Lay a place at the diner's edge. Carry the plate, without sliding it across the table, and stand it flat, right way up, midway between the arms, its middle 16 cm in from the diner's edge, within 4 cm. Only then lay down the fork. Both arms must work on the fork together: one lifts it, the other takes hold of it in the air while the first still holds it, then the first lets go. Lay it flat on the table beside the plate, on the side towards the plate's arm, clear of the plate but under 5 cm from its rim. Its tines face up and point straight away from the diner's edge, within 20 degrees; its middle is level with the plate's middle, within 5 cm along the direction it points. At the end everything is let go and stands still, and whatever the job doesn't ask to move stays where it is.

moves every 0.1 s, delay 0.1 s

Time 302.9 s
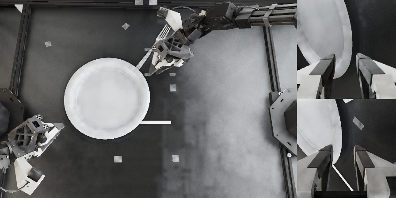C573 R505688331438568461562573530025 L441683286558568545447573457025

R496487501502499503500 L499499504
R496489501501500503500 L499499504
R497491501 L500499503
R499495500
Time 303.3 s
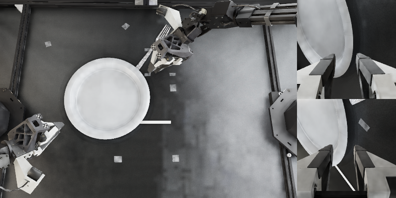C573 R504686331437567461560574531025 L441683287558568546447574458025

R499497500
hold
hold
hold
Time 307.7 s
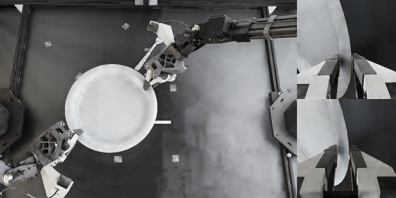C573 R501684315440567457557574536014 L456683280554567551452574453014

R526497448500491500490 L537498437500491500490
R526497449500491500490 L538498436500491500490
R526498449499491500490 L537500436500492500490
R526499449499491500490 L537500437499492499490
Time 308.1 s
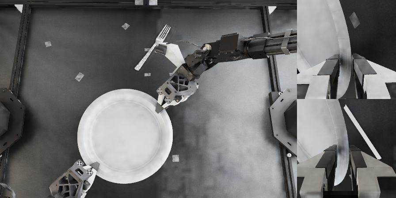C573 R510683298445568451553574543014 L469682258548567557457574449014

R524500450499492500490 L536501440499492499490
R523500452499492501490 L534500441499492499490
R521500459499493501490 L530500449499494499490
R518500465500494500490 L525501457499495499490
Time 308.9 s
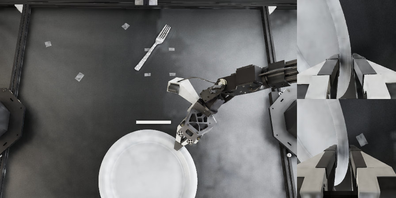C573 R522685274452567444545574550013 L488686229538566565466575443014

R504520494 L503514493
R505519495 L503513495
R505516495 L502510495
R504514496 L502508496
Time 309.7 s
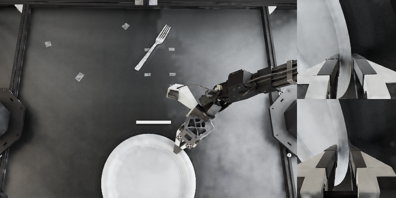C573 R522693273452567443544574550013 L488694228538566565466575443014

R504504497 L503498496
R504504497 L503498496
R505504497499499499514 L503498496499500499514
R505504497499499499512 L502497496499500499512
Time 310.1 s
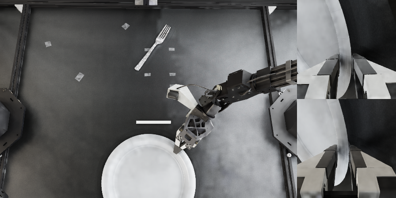C573 R522694273452567443544574550014 L488695227538567564466575443015

R504503498500499499509 L502496497499500499509
R502502499 L502497498
R502502499 L501498499
L501498499
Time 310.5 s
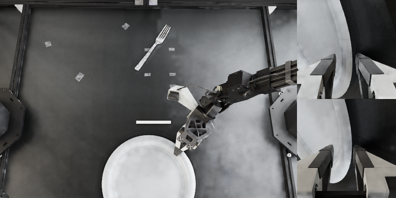C573 R523694272453567443544574551024 L488695227538567564466574442024

L501498500
L501498500
L501498500
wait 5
R502496503 L498495497
R505492506 L496491493
R510483514 L491483485
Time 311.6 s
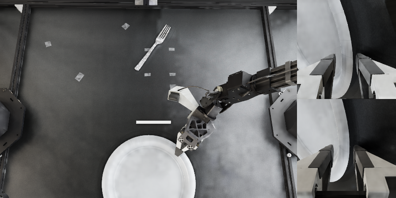C573 R524694272454568442545573551024 L488694226538567564466574442025

R513474523 L487477478
R509473534503497504500 L487473485498495496500
R506477540506492506500 L488472496495490491500
R496485552511483510500 L493472519491480482500
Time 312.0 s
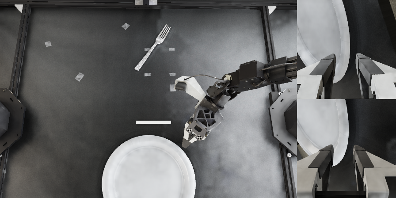C573 R529688279456568441543573553024 L484688220538566565470575441025

R486489562515477514500 L497473537489472476500
R481494569517473516500 L499477550489468474505
R481497570518472516500 L501478556489467473505
R480496571519472516505 L500479558489467473500
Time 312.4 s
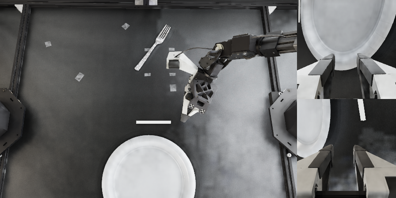C573 R526686298463571440512567573024 L482679230536564568515568428028

R480496571519472516505 L499480557489467473500
R480496572519472515500 L499481556489467473500
R481496572518473515500 L498481556489467474500
R481495573519473516500 L498482557489467474505
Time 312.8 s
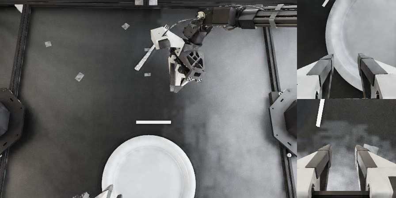C573 R520686321470577444471549582028 L482672248530564571565542436029

R481495573519473516500 L497482557489467474505
R481494573519473516500 L497486550491471477500
R480493573519473516500 L496489543492475481500
R483492565516477514500 L496495528496485490500
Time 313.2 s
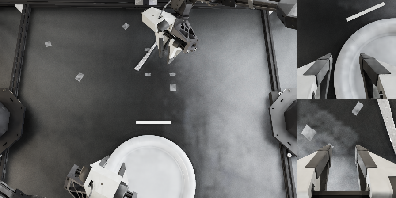C573 R513687344475583450435523572028 L482666265523565572593507464033

R486491557514481512500 L497499517499493496500
R491491538509489508500 L497502509
R495491523505495505500 L497503507
R496490513503499504500 L497503506
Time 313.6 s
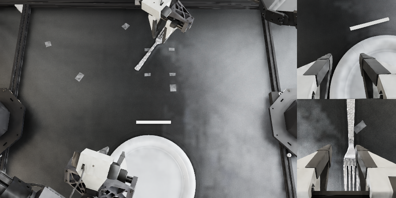C573 R509688359476586455419507558028 L482664269522566572596498472033

R497490510502500503500 L497503506
R497490509502501503500 L498502506
R498491509502501503500 L498502506
R498490509502501503500 L498502505
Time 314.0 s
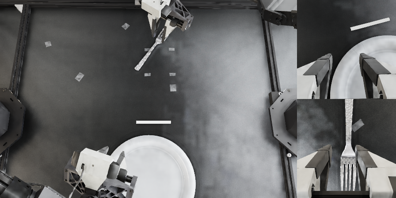C573 R509688360476586455418506556028 L482664269522566572596499472033

R498490508502501503500 L499501504
R498491508502502503500 L499500502
R498492505
R498492503
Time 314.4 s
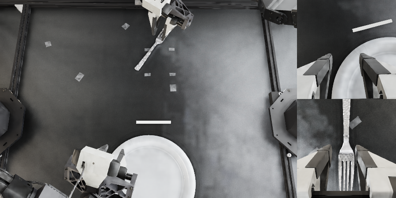C573 R509688361475586456418505557028 L482665270521566572596499473033

R498492501
R499495501
R499497500
hold
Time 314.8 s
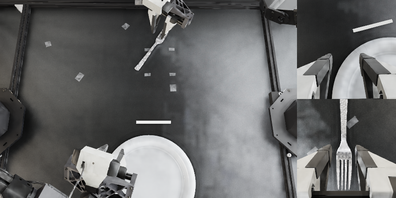C573 R509686362473586457418503558028 L481665271520566573596499473033

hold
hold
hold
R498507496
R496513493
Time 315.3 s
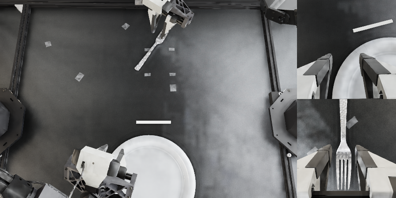C573 R508686362473586458418503558028 L481665271520566573596499473033

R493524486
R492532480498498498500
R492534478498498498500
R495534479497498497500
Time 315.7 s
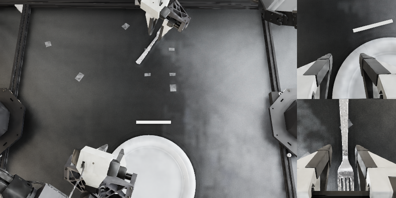C573 R506690361471587460419500559028 L481665271520566573596500473033

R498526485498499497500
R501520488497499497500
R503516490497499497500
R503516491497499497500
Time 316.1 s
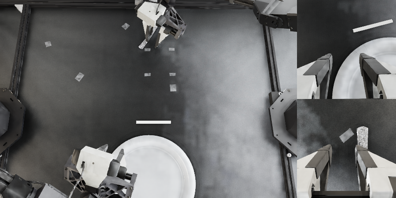C573 R504694358471587459419500558028 L481665271520566573596500473033

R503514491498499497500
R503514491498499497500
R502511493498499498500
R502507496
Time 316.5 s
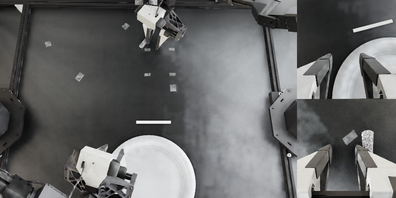C573 R505696357472586458419502558028 L481664271520566573596500473033

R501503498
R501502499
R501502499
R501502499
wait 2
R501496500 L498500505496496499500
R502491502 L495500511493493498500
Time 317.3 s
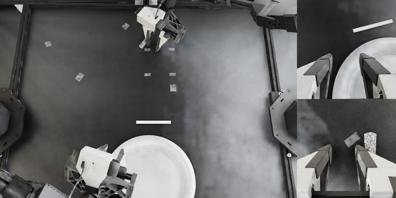C573 R505697356473586457418503558028 L481664271520566572596499474033

R503479504 L489500524485486494500
R503467507502500500500 L484501534480480492500
R500462513508500497500 L481500540476476491505
R497462518513500495500 L480501540475474491505
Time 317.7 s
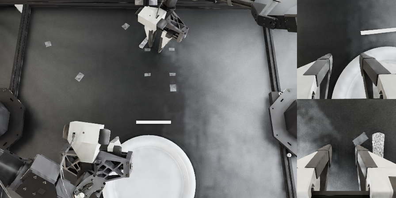C573 R507695355477587456418507556028 L477664279514578562599488492034

R495471520520500491500 L479501539474474490500
R492477519525499489500 L479502538474474490500
R491480519528498487500 L479503538474474490500
R490480520528498487500 L479503538473474491500
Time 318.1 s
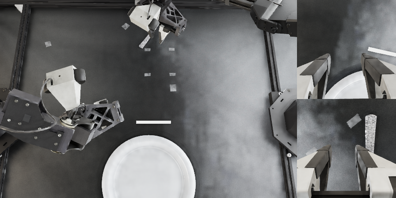C573 R508690361492596475418508557028 L470662294510592538593478529038

R491481522528498487500 L480503537473475491505
R493486522528499486500 L481503537473474490505
R494490521526499486500 L481503536474474490500
R493488519525499487500 L482503536473474490500
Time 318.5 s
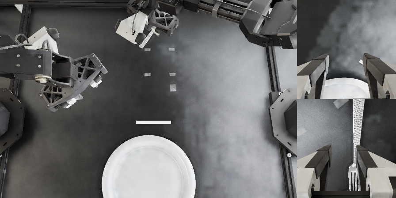C573 R506688366511599506418506557028 L463661309515598510577482562042

R494489515518500492500 L484503533475476491500
R494489511512500496500 L487502531477477491500
R496488510507501500500 L492503519484485494500
R497489509504501501500 L497503509490491497500
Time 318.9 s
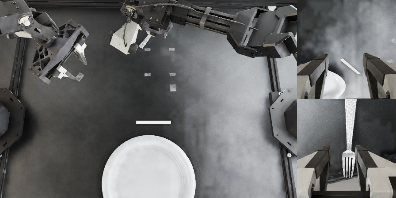C573 R505687369523594524417505556028 L456660322527596490555493583042

R496490507503501502500 L501504500494497499500
R496490506503501502500 L502505498496499500500
R495490505503500503500 L501505499
R495490505503500503500 L501506499
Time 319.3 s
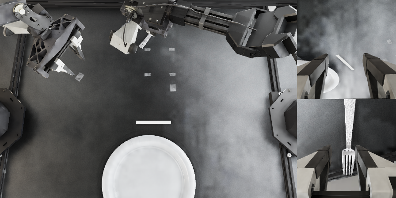C573 R505687370523594525417505556028 L455660323530594486551496586042

R497491505502501502500 L501506499
R497491503 L501505499
R498494501 L501504500
R500497501 L500503500
